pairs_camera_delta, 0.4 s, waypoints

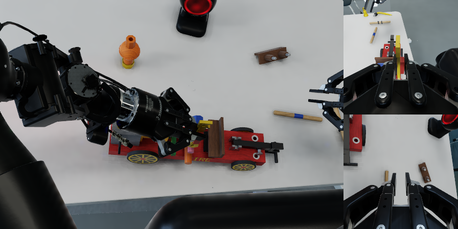R 318 -40 878, -56 -11 82, 12 -99 -5, 18. L 51 34 761, 78 28 56, -2 91 -42, 14. Camera 883, 16 -42 -89

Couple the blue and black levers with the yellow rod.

R: position x=-25 y=+102 z=+24 rotation rx=-26.9 ry=-9.6 rz=-4.2 grip=+4 | L: position x=+0 y=+0 z=+0 rotation rx=+0.1 ry=+0.0 rz=-0.1 grip=-14
